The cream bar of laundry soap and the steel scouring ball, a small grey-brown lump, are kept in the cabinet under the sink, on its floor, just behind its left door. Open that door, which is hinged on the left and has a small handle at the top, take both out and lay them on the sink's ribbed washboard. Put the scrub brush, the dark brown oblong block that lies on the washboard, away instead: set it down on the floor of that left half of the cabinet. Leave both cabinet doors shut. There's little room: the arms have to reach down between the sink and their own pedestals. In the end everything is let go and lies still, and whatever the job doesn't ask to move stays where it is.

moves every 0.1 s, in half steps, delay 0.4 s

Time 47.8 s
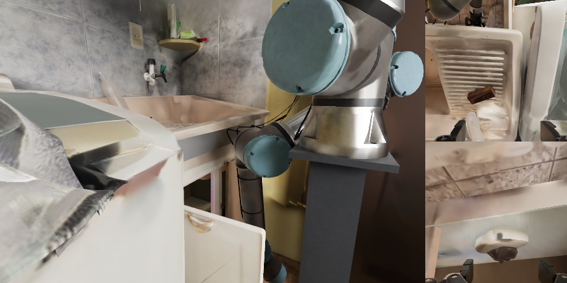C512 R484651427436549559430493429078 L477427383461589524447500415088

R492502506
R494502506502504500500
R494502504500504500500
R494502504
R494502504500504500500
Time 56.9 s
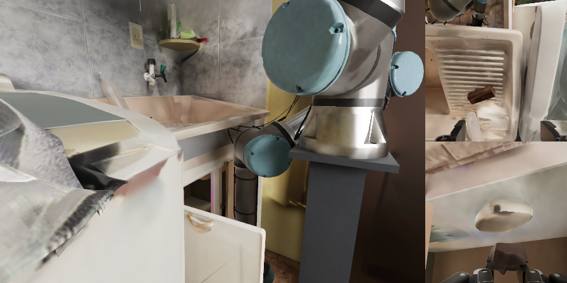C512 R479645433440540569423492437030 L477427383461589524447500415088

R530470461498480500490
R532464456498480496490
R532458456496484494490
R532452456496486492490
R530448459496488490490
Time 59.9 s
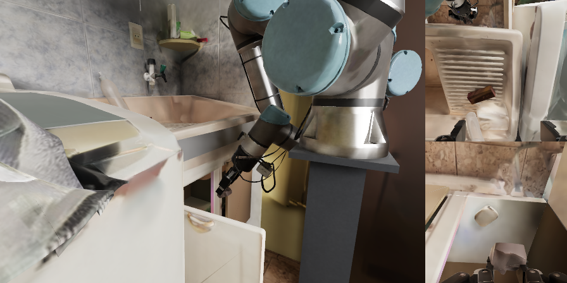C512 R509573408453586520456497410030 L477427383461589524447500415088

R557328473484502493490
R545366480488502497490
R539360480488508501490
R529352487492512504490
R524334489494516510490
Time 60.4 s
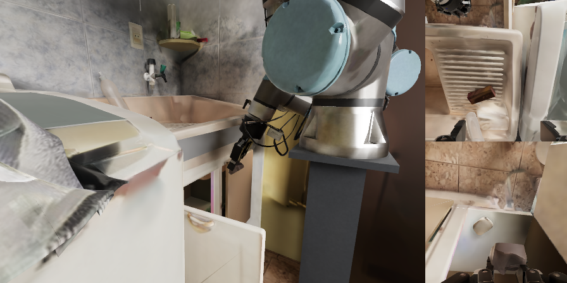C512 R517553404460591511459493409030 L477427383461589524447500415088

R508322502499522514490
R497316514501526518490
R493358516501522514490
R464372536505526514490
R440382553509530514490
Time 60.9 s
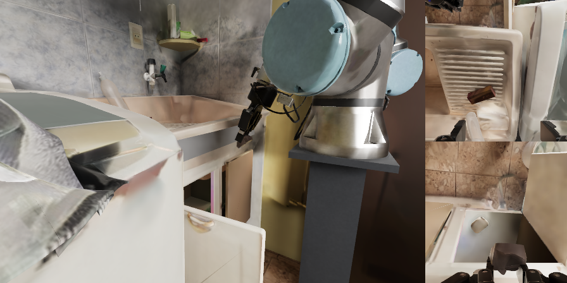C512 R522527402459591508454487412030 L477427383461589524447500415088

R435410555511528512490
R438436551510526508490
R446460545510522506490
R452476538508518504490
R456486536508516502490
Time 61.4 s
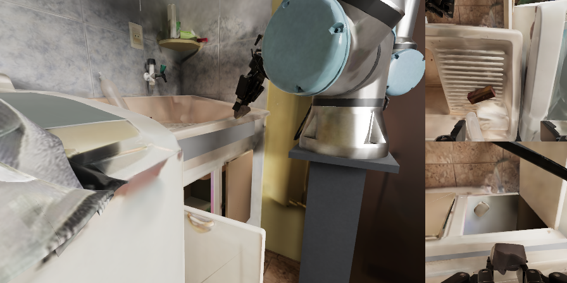C512 R517506406454587516444485419030 L477427383461589524447500415088

R458492534506516502490
R460494534506516502490
R460494534506516502490
R469496525506512500490
R469500525506512500490
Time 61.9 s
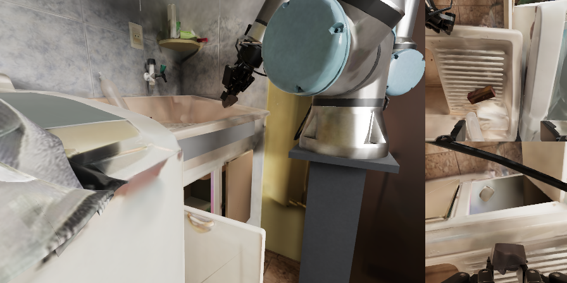C512 R510501412454585524436487424030 L477427383461589524447500415088

R467502526506512500490
R465504528506514500490
R461506530506516500490
R459508532508516500490
R459508532508518500490
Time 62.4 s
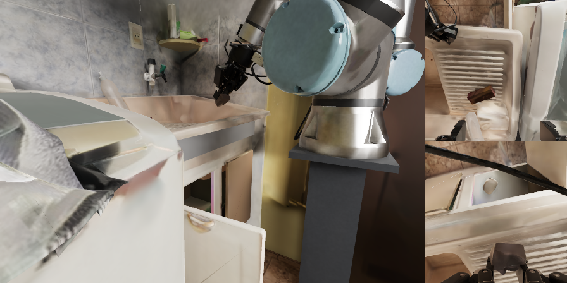C512 R505501416455584530431489428030 L477427383461589524447500415088

R459508532508518500490
R465508528506516500490
R465510528506516502490
R465512528506516502490
R463514530508518502490
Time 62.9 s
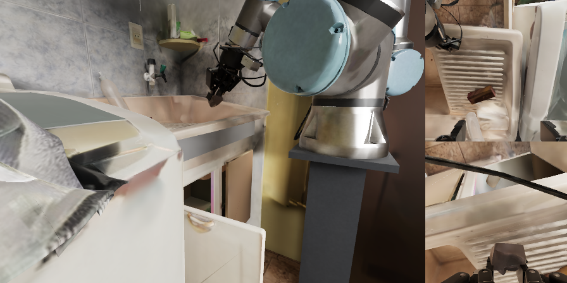C512 R500501420458583537426492433030 L477427383461589524447500415088

R463516530508518502490
R461516530508518500490
R463518530508520500490
R467516526508516500490
R467520526508518500490
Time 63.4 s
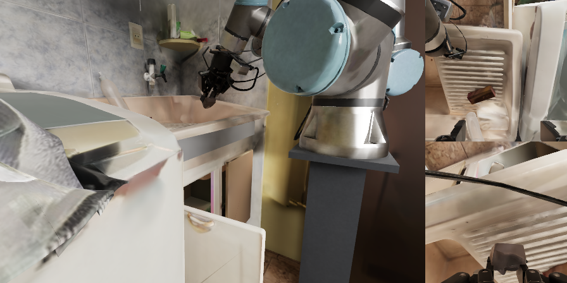C512 R495503424461581543420493440030 L477427383461589524447500415088

R469522523508518502490
R469526523508520502490
R469528523510520502490
R469528523508518502490
R471526521508518500490
